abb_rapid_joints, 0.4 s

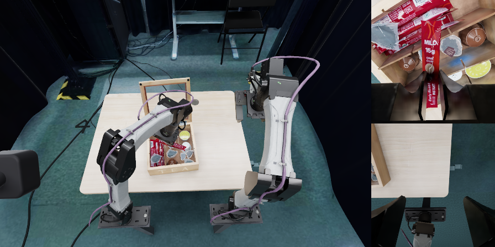R joints -11 87 110 -88 -4 -9, 277 -275 298, 43 -1 -90, -1 -100 1, 86. L joints -37 109 93 -81 -19 -107, 285 42 116, 12 32 -94, 93 -36 -1, 16. Camera -133 -29 884, 56 0 -83, -3 -100 -1
T_ROB_R: MoveAbsJ [-10.9,86.8,109.8,-87.7,-4.2,-9.1], vmax, fine, tool0;
T_ROB_R: g_MoveTo 86.2;
T_ROB_L: MoveAbsJ [-37.4,109.0,93.4,-80.8,-18.9,-107.1], vmax, fine, tool0;
T_ROB_L: g_MoveTo 16.2;

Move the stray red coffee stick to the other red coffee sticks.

T_ROB_R: g_MoveTo 86.9;
T_ROB_L: MoveAbsJ [-35.5,106.5,89.9,-72.2,-19.8,-88.2], vmax, fine, tool0;
T_ROB_L: g_MoveTo 9.4;
